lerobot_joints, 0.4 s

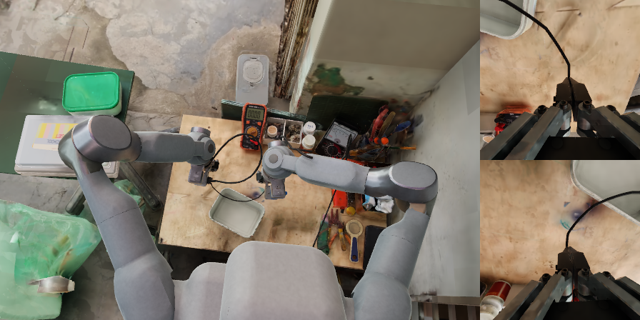R joints 14 67 -78 93 -30 20 -62, 422 -14 100, 9 6 -99, -15 99 4, 2. L joints -41 -59 120 -97 26 -17 29, 445 197 99, 10 -4 -99, 7 100 -3, 2. Camera 40 59 1408, 33 2 -94, 10 -99 1
{"right_j1.pos": 14.4, "right_j2.pos": 66.6, "right_j3.pos": -78.4, "right_j4.pos": 93.0, "right_j5.pos": -30.3, "right_j6.pos": 20.0, "right_j7.pos": -61.7, "right_grip.pos": 2, "left_j1.pos": -41.3, "left_j2.pos": -58.6, "left_j3.pos": 119.5, "left_j4.pos": -97.2, "left_j5.pos": 26.1, "left_j6.pos": -16.9, "left_j7.pos": 28.7, "left_grip.pos": 2}

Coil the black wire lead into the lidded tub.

{"right_j1.pos": 15.2, "right_j2.pos": 66.0, "right_j3.pos": -80.1, "right_j4.pos": 97.1, "right_j5.pos": -35.6, "right_j6.pos": 24.1, "right_j7.pos": -58.8, "right_grip.pos": 0, "left_j1.pos": -41.7, "left_j2.pos": -59.2, "left_j3.pos": 120.3, "left_j4.pos": -99.1, "left_j5.pos": 40.9, "left_j6.pos": -21.8, "left_j7.pos": 21.2, "left_grip.pos": 0}
